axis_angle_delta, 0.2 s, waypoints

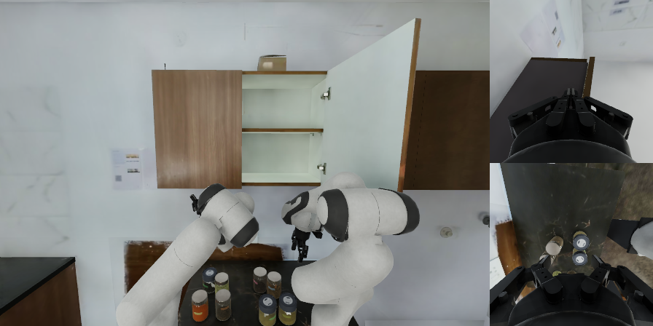R 333 -268 327, 9 16 -98, -99 -6 -10, 85. L 491 272 578, 33 61 72, -94 27 21, 1. Camera -577 21 919, 99 -3 -14, -3 -100 0

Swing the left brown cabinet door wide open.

right position: 0.1 0.1 -0.2; rotation: 0.55 0.66 0.51 0.4; gripper: 8.5
left position: 0.5 -1.3 0.6; rotation: 0.96 -0.24 -0.13 6.5; gripper: 0.0
